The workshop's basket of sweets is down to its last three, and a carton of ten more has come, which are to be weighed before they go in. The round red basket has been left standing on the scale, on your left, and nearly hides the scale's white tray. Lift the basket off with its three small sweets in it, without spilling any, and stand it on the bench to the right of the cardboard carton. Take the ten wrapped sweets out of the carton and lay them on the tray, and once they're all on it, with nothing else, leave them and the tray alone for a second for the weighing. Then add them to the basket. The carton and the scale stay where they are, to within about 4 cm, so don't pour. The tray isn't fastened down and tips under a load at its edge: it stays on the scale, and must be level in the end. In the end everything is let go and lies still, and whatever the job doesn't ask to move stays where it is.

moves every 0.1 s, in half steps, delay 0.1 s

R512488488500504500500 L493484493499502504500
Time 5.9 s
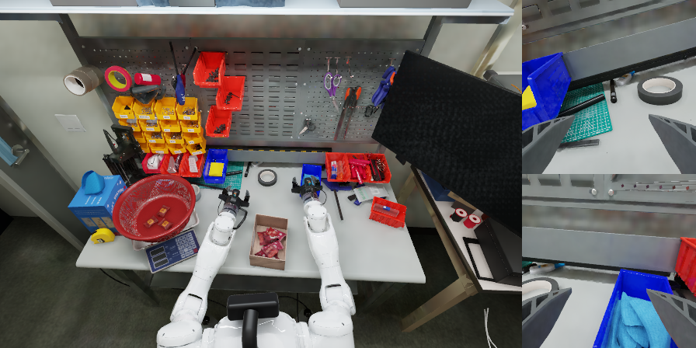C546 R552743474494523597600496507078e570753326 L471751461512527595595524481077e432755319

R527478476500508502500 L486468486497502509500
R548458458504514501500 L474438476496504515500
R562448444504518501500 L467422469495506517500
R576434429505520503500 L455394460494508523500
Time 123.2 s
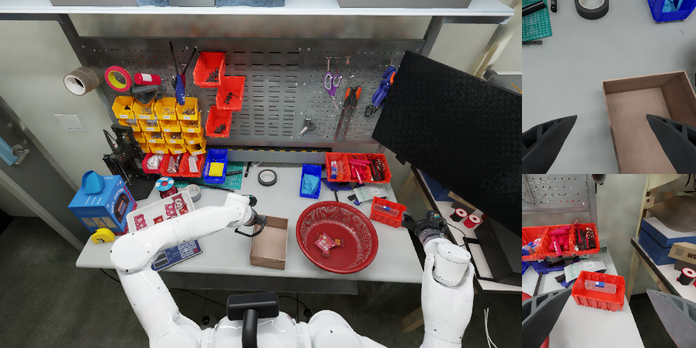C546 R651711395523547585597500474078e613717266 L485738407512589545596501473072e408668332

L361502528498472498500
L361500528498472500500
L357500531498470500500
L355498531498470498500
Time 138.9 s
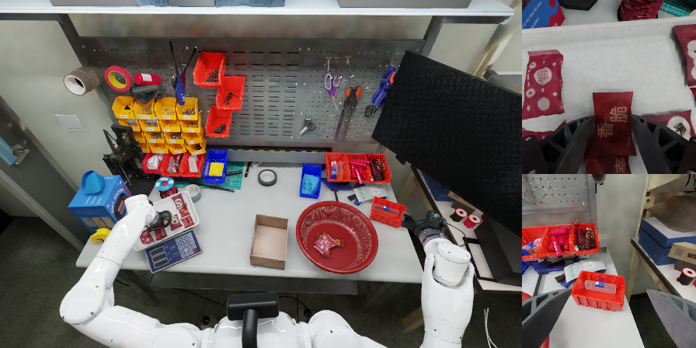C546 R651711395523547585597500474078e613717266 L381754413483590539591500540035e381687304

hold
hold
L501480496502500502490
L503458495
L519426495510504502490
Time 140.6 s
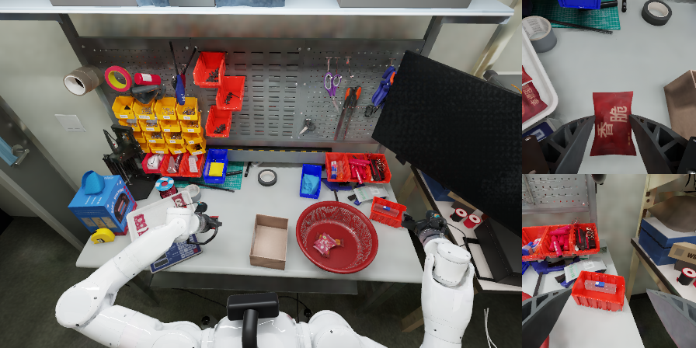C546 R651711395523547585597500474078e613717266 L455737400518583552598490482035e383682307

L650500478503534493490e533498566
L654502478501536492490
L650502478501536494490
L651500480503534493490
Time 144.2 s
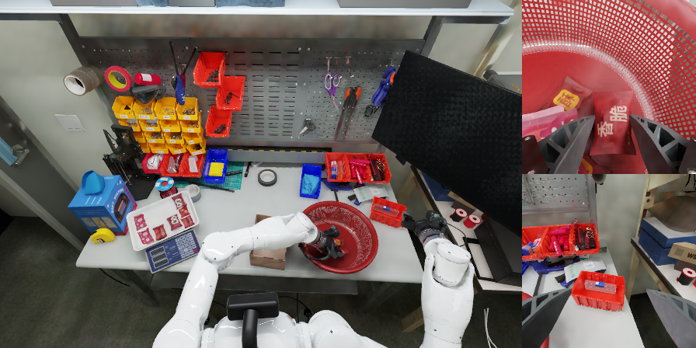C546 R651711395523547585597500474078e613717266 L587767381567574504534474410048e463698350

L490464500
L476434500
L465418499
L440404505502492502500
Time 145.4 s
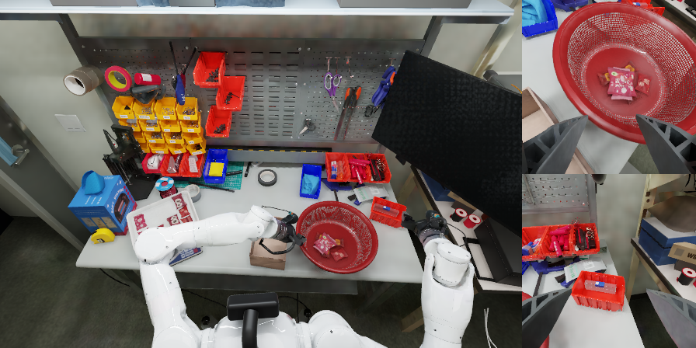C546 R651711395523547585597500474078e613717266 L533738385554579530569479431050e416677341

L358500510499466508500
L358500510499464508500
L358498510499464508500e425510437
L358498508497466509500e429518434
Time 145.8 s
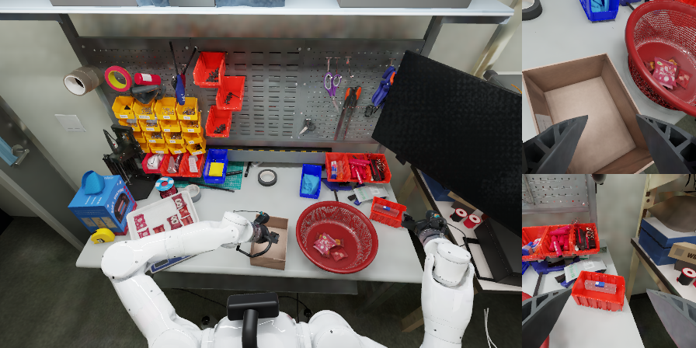C546 R651711395523547585597500474078e613717266 L504738387539582542586484451050e400676328

L361498508497466507500
L360498510497464507500
L358498510497464507500
L358498510497464507500
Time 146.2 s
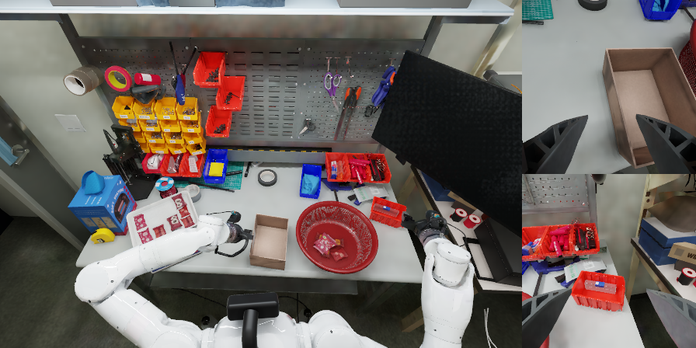C546 R651711395523547585597500474078e613717266 L475738390524584548596487475050e388679315

L358500508495464507500
L360500508495466507500
L358498510495464505500
L358500510495464505500
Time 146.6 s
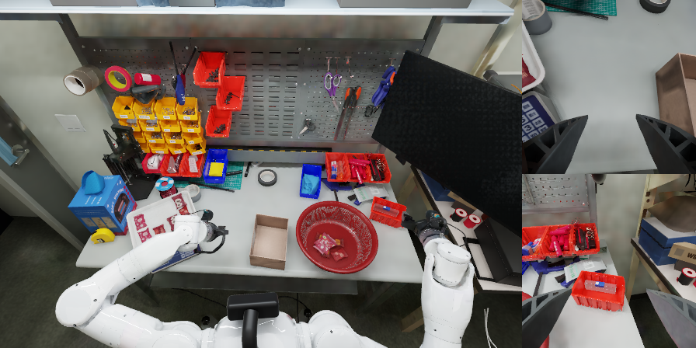C546 R651711395523547585597500474078e613717266 L447737391507587549600492499050e382682303

L358500510495464505500
L358500510492464503500
L358500510492464503500
L360500510492464503500
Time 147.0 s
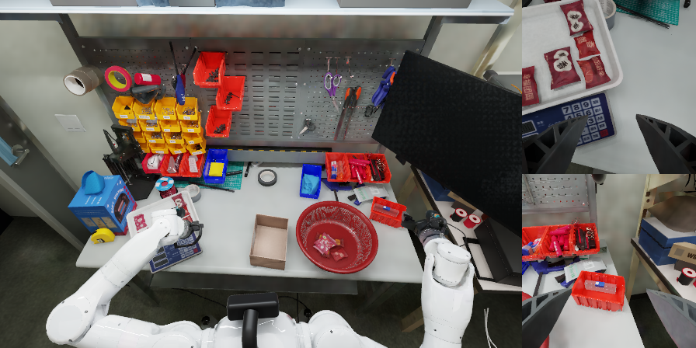C546 R651711395523547585597500474078e613717266 L418737394492589545597496525050e379685296

L363500507492464503500
L384500506494470501500
L404502505496476501500
L430502503496482501500
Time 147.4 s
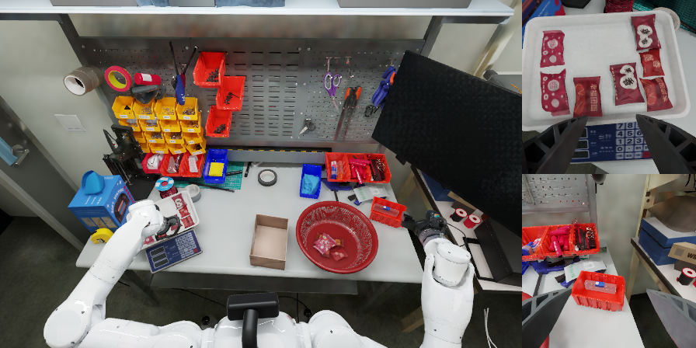C546 R651711395523547585597500474078e613717266 L394736395482590539589499545050e378686294

L450504502496488501500
L476504502496494501500
L492504499
L502504500
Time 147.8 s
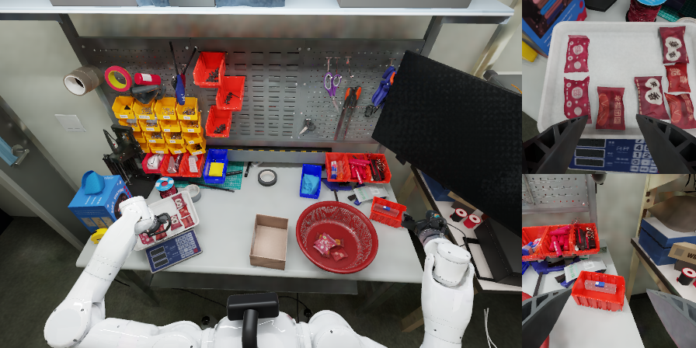C546 R651711395523547585597500474078e613717266 L388736395479591537587500550050e379686294

L502504500
L502504500
L500504498
hold
hold
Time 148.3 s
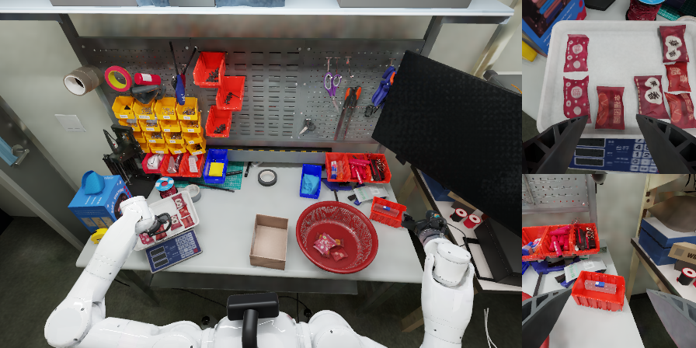C546 R651711395523547585597500474078e613717266 L388737395479591536587500550050e379686294

hold
L497514505500502500500
L494528511500504500500
L488550514500506500500
L486564516500506500500
L491568506
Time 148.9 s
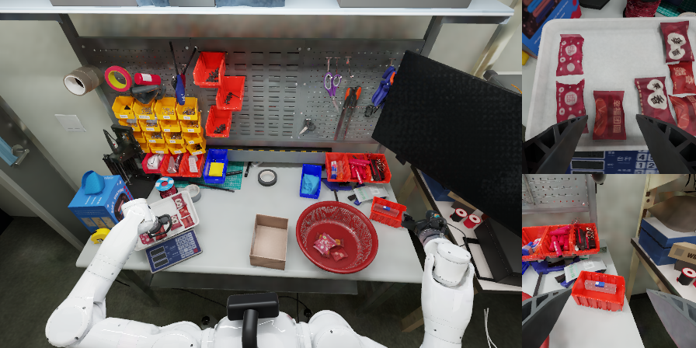C546 R651711395523547585597500474078e613717266 L386745399480590538589500546050e378688294

L496564499
L500546498
L502534498
L500516500
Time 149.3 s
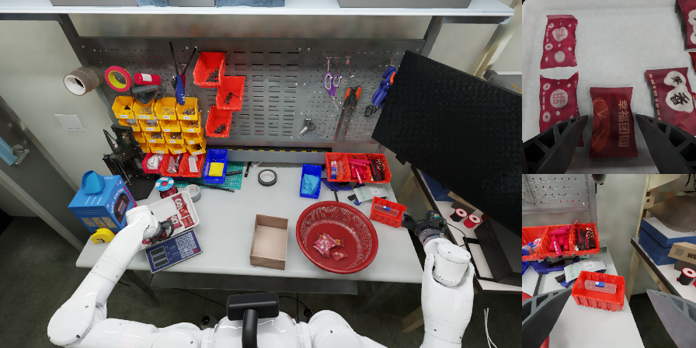C546 R651711395523547585597500474078e613717266 L386754399480591538589500546050e378689294

L500506498
L501504496
L501504496
L501506496
L502506498
L500504498
L500504498
L502504498500500498460
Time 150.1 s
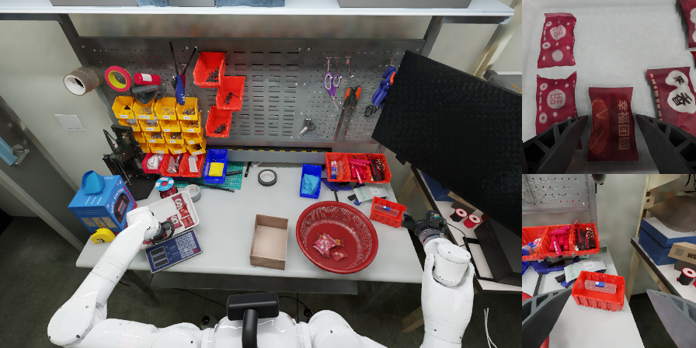C546 R651711395523547585597500474078e613717266 L386754399480590538589500546050e378690294

L502502498500500498460
L502502498498500500462
L502502498498502500463
L502502498500502500464
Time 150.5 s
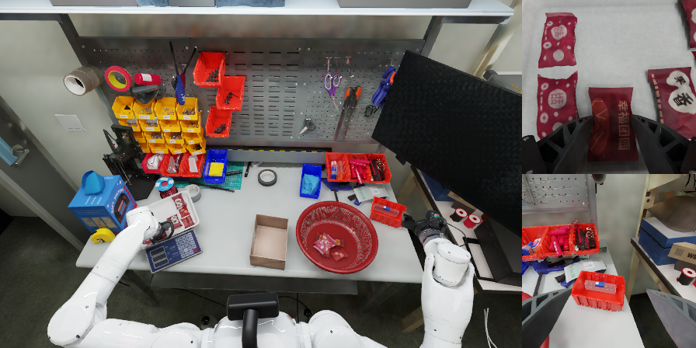C546 R651711395523547585597500474078e613717266 L385754399480590538589500546037e378690294

hold
hold
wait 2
L504482497
L505462495504500501490
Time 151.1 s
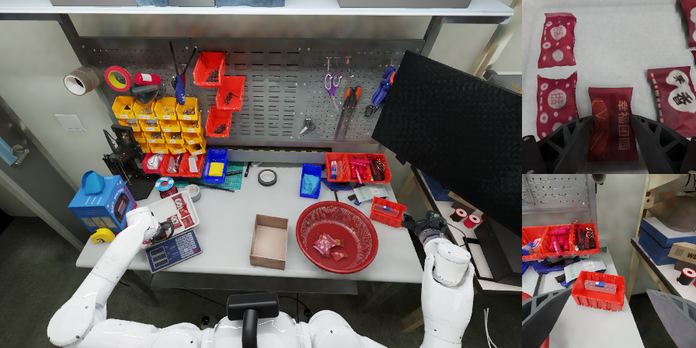C546 R651711395523547585597500474078e613717266 L386754398480591537589500546037e378689293

L520428497511504504490
L532406497513508506490
L572412497513518504490
L606430493512526502490
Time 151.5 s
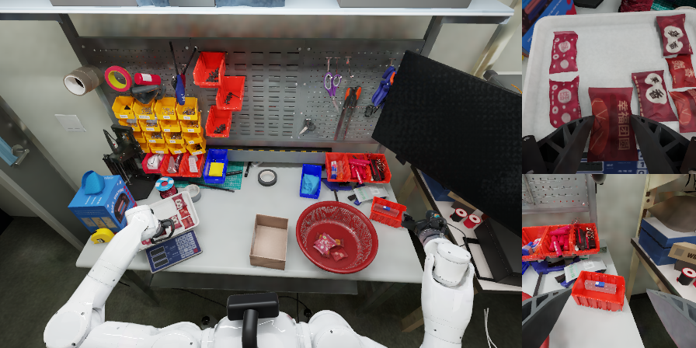C546 R651711395523547585597500474078e613717266 L393740396480588543591500541037e378688292

L633462493509534503490
L641482494507536503490
L649494493504538501490
L647494493504538499490
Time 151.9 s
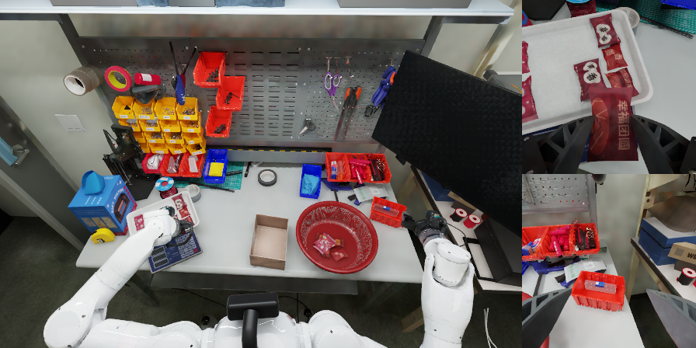C546 R651711395523547585597500474078e613717266 L420737394491586550598500518037e379686295

L646496491504538499490
L646498491504536501490
L646498491504536501490
L648498491504538501490
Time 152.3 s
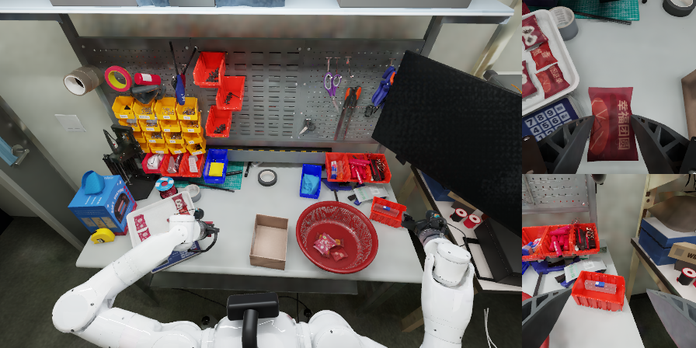C546 R651711395523547585597500474078e613717266 L450737392505585552600499492037e383681305

L646498489504538501490
L648498489502538500490
L648498489502538500490
L647498493504536499490
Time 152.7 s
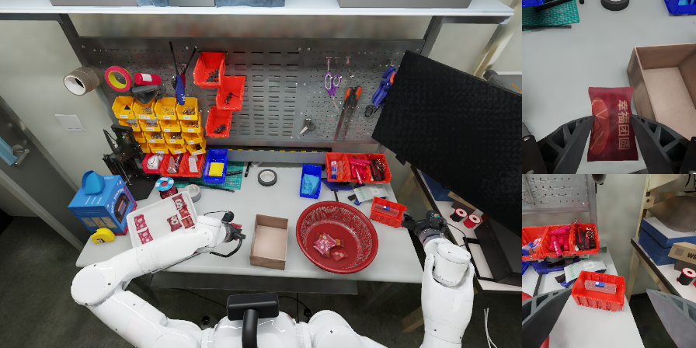C546 R651711395523547585597500474078e613717266 L479738390518585550594500466037e393677320

L646498491504536499490e569502578
L646498489504536497490e575508577
L650500489502538498490
L648500489502538498490
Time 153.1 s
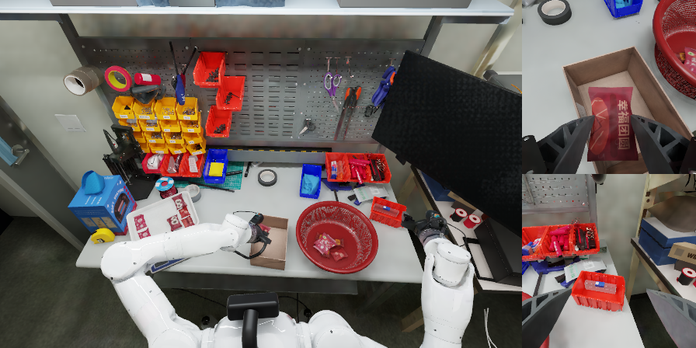C546 R651711395523547585597500474078e613717266 L508738388531584545582500443037e407676335

L648498489502536498490
L648498487502536498490
L648498487502536498490
L648500489502536498490
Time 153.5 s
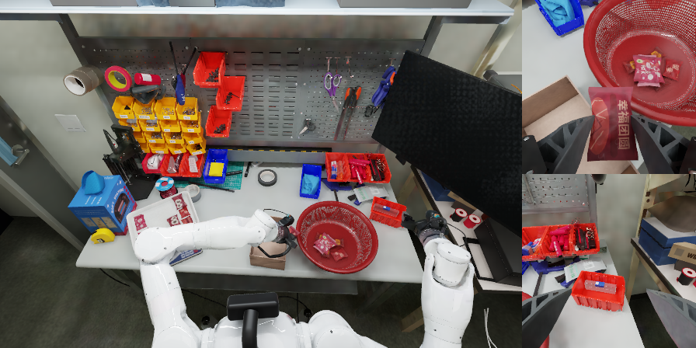C546 R651711395523547585597500474078e613717266 L537739386542583536565500424037e427678345

L646502489502534498490
L646504487499534496490
L638520489499530496490e612508507
L630534492499526496490e613502496
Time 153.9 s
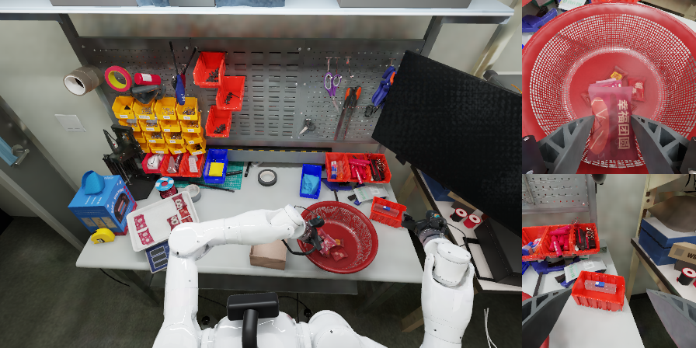C546 R651711395523547585597500474078e613717266 L566741383552582524544498410037e448683350

L596564503502518502490
L570586509502510500490
L544596509
L529592506e541528493
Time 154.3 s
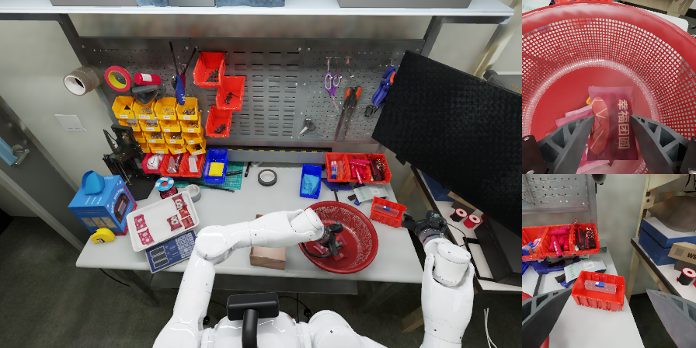C546 R651711395523547585597500474078e613717266 L582756384554581521535500406037e463687349

L517568503e529514493
L505548503
L503520504
L504506501
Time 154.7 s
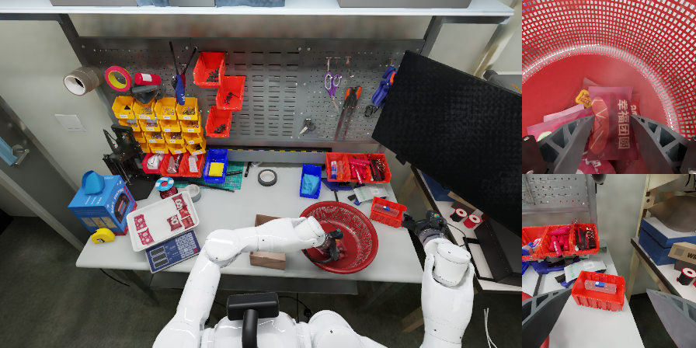C546 R651711395523547585597500474078e613717266 L583767385554582520536500407037e467691349

L504496501
L504496501
L502496500
L502496500
L502496500
L502496502
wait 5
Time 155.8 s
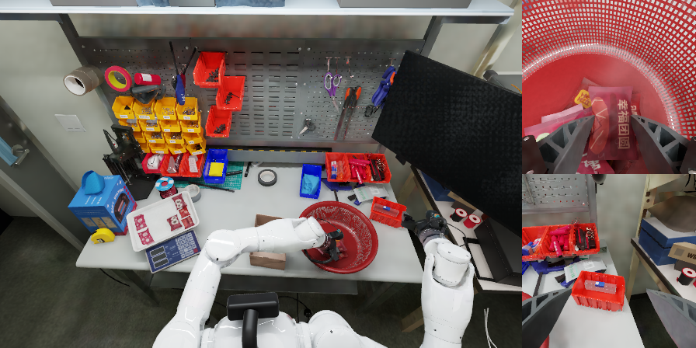C546 R651711395523547585597500474078e613717266 L584767385554582520536500407037e468691348

L500500500500500500516
L500500500500500500516
L494480499500500500514
L490460498
L475430498500498502500
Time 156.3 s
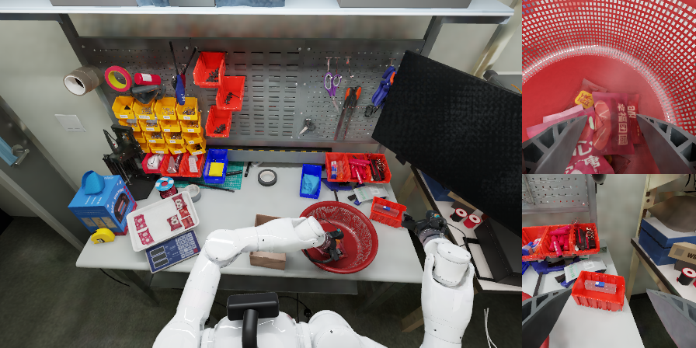C546 R651711395523547585597500474078e613717266 L583763384554581520536500407052e466688349

L463414498500496502500e463436498
L436400506500490500500e439424497
L408400519502482502500
L382424533501474504500
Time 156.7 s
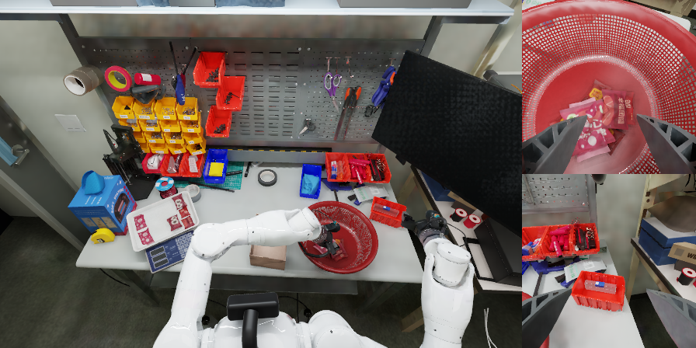C546 R651711395523547585597500474078e613717266 L571745385552582524543499410052e455678348

L370450535501470504500
L359478540499464504500
L357492543499462504500e407460472
L355500545499462504500e412466469
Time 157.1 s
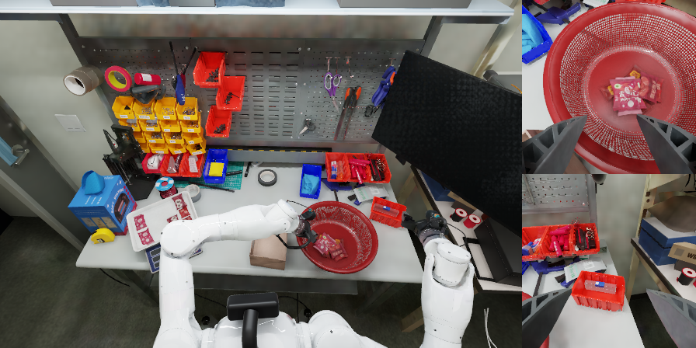C546 R651711395523547585597500474078e613717266 L545739393543584534564499423052e436670345

L353500545499462504500
L353500543497462505500
L355500543497462505500
L357498545496462503500
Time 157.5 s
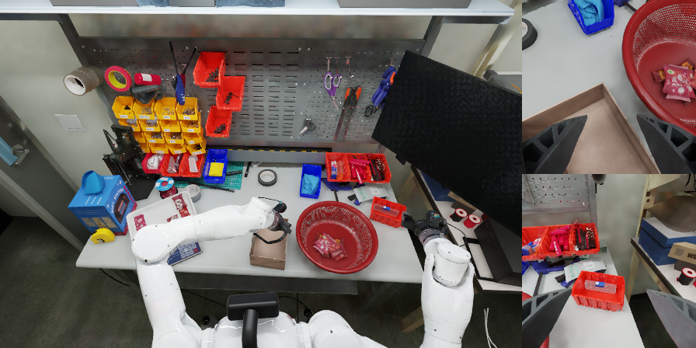C546 R651711395523547585597500474078e613717266 L516738402530585543582500443052e421666338

L357500543496462503500
L355500543496460503500
L357502543496460503500
L357500543496460501500e449522472
